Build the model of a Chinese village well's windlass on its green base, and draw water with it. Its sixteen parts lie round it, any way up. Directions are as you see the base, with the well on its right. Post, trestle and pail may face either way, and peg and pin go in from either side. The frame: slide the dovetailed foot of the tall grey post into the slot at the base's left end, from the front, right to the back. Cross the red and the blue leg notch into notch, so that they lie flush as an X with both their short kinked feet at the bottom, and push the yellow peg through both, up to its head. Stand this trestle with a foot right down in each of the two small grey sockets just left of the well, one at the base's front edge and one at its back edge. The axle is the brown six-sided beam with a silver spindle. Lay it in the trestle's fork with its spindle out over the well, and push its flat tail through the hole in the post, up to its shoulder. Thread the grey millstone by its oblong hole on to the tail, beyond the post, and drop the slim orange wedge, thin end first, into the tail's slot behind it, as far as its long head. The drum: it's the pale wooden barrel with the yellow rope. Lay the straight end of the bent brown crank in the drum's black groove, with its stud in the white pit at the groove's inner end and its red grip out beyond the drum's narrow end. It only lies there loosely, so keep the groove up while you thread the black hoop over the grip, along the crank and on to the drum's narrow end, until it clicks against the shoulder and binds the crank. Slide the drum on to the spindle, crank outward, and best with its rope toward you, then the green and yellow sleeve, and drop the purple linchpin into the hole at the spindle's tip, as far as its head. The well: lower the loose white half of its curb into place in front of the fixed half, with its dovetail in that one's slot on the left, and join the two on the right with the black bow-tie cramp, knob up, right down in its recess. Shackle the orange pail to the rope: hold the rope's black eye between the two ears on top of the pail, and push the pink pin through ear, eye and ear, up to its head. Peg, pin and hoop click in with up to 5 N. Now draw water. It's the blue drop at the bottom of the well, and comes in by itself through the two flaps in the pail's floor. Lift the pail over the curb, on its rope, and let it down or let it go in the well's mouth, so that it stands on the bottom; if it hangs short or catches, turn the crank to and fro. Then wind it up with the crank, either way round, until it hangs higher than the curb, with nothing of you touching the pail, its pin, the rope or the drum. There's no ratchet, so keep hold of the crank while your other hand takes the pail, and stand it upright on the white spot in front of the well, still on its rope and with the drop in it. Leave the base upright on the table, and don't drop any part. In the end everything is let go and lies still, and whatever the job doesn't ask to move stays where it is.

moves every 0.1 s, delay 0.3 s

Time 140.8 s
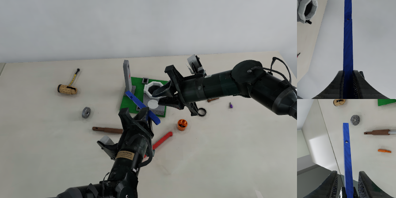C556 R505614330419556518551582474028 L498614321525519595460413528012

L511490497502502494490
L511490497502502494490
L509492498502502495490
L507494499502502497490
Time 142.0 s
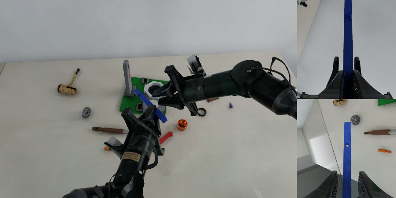C556 R505614330419556518551582474028 L502610320528514595451417526012

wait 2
R494503501
R489506502
R487507503501500500500
R491505504
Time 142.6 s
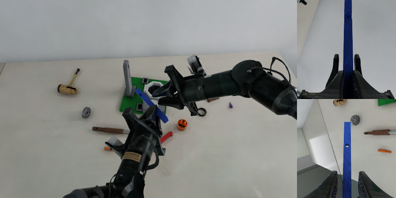C556 R504614330419556518551582474028 L503610320529513595451417526012

R493503504
R493503504
R493504504
R493504504
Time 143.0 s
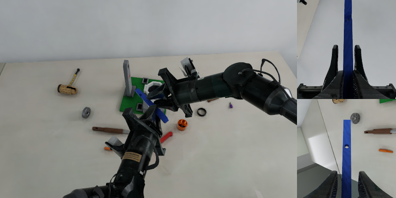C556 R501616330419556517551582474028 L503610320529513595451417526012

R493504504
R494503504
R497502504
R499500503
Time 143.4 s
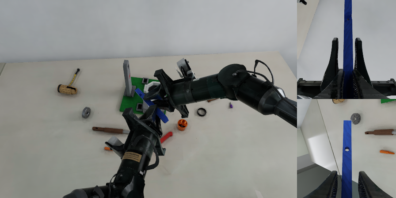C556 R498618330419556517551582474028 L503610320529513595451417526012

R500499502
R500499502
hold
hold
